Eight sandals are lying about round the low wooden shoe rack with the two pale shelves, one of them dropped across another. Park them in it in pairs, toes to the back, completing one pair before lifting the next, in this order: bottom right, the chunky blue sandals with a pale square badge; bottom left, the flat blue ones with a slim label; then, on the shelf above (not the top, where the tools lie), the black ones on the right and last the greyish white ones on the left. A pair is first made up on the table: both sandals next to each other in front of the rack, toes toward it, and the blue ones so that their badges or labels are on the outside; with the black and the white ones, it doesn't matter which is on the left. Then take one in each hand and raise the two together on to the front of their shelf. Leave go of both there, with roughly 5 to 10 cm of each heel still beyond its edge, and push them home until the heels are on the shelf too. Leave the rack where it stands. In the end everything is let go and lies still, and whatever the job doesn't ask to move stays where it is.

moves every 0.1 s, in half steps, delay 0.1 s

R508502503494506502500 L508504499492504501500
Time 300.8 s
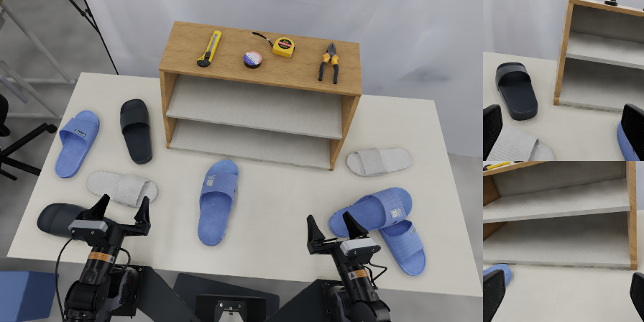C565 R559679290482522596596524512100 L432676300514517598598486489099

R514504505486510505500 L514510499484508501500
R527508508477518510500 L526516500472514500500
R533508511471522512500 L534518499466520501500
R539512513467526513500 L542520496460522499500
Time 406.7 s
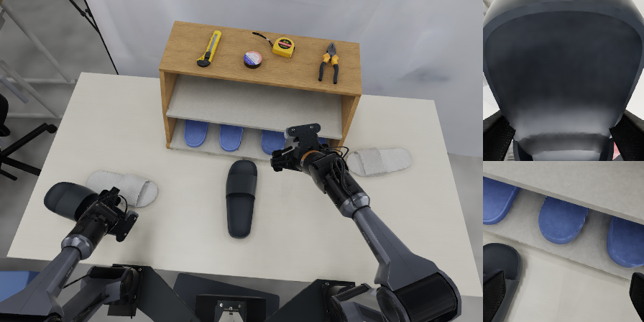C565 R541680333491582557599501515099 L402707297456585528452504412076

L548484524506528501490
L554484526506530499490
L564484527504536500490
L550488520504528500490
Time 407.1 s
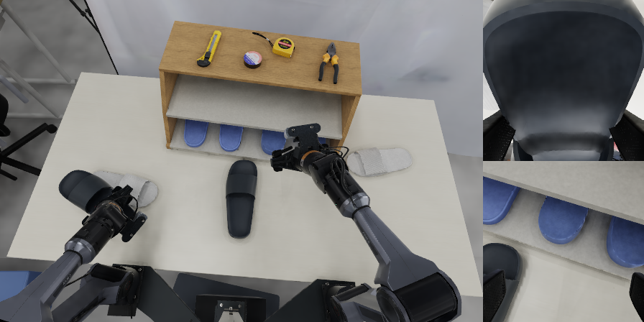C565 R541680333491582557599501515099 L410704302461584539437507422076

L556490519504530502490
L568492520502536502490
L554494518502528502490
L560496517502530502490
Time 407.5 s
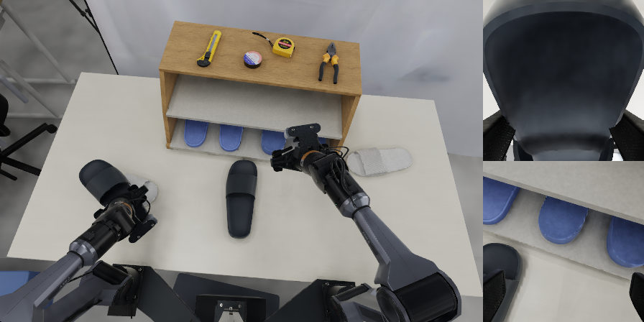C565 R541680333491582557599501515099 L420702305469583547424508435076

L570502516500534502490
L559502515500530502490
L567506514498532502490
L577510514498536502490
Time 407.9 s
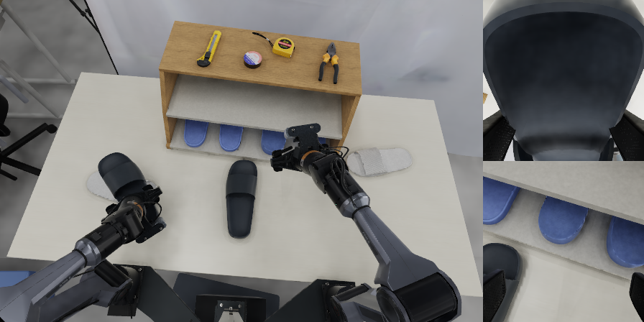C565 R541680333491582557599501515099 L430701307477582552414507450076

L573512512498532502490
L579514509498534502490
L583518505496534500490
L583518505496532500490
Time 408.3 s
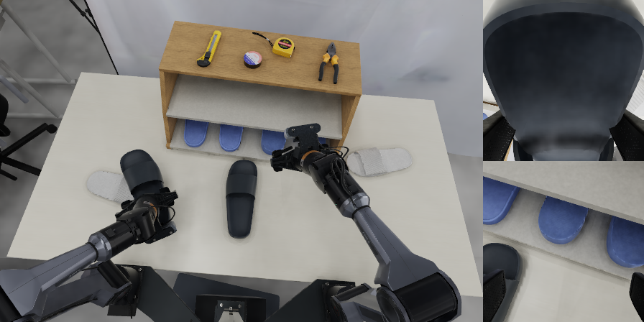C565 R541680333491582557599501515099 L440703308484583553407504464076

L587522503496534500490
L588526499496536502490
L586526499496534500490
L586532497496534500490
